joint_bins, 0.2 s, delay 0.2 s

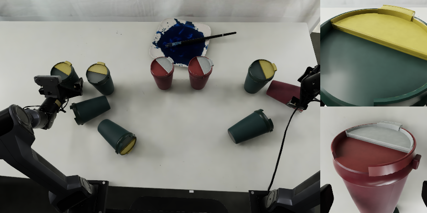R joints -30 110 -78 15 56 89, 379 -414 78, 17 14 -97, -87 48 -8, 99. L joints 33 116 -41 45 -48 -21, 421 442 76, 90 -2 -43, -2 -100 0, 98. Camera -2 -13 843, 38 10 -92, 6 -99 -8

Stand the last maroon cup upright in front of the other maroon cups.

129 131 130 129 122 127 255 130 103 144 135 148 94 254
